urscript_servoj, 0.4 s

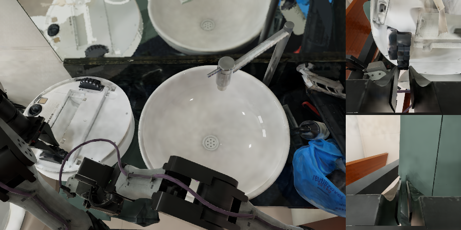R joints 72 140 90 -14 -23 -6, 93 259 35, -25 51 -82, 95 -3 -31, 9. L joints 40 120 89 -76 0 -39, 241 402 170, -22 -19 -96, 96 -22 -18, 19. Camera -2 7 930, 41 8 -91, 3 -100 -7
servoj([1.2567, 2.4384, 1.5662, -0.2413, -0.4065, -0.1012]) # right
rq_move(228) # right
servoj([0.6953, 2.0925, 1.5605, -1.3351, -0.0003, -0.6773]) # left
rq_move(201) # left

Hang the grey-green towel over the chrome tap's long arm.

servoj([1.1580, 2.2008, 1.5451, -0.4631, -0.6251, -0.0982]) # right
rq_move(255) # right
servoj([0.6727, 2.1061, 1.6013, -1.3979, 0.0316, -0.7272]) # left
rq_move(255) # left
